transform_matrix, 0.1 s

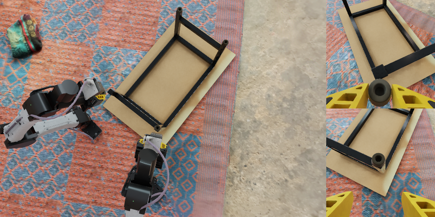R 159 -128 341, 60 35 -72, 51 -86 0, 55. L 162 159 330, 71 -28 -65, -36 -93 0, 23. Camera 147 -187 1366, 13 12 -98, 69 -73 0
right matrix: 0.623 0.505 0.597 0.159 0.365 -0.863 0.350 -0.128 0.692 0.000 -0.722 0.341; gripper: 0.055
left matrix: 0.605 -0.362 0.709 0.162 -0.232 -0.932 -0.278 0.159 0.762 0.003 -0.648 0.330; gripper: 0.023

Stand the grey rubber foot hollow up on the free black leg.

right matrix: 0.622 0.506 0.597 0.159 0.366 -0.862 0.350 -0.128 0.692 0.002 -0.722 0.341; gripper: 0.056
left matrix: 0.529 -0.347 0.774 0.173 -0.201 -0.938 -0.283 0.155 0.824 -0.005 -0.566 0.322; gripper: 0.011
